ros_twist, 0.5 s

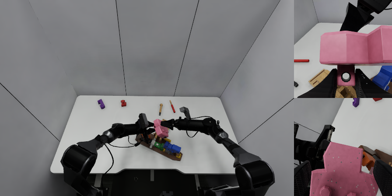R 313 -62 255, 29 87 -40, 46 -49 -74, 78. L 315 -7 205, 28 -89 -36, -96 -27 -8, 20. Camera -101 59 970, 63 -2 -77, 0 -100 2

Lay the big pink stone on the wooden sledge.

right_twist: {linear: {x: 0.011, y: 0.033, z: -0.015}, angular: {x: 0.00, y: 0.00, z: 0.00}}
right_gripper: {position: 0.079}
left_twist: {linear: {x: 0.000, y: 0.000, z: 0.000}, angular: {x: 0.00, y: 0.00, z: 0.00}}
left_gripper: {position: 0.000}
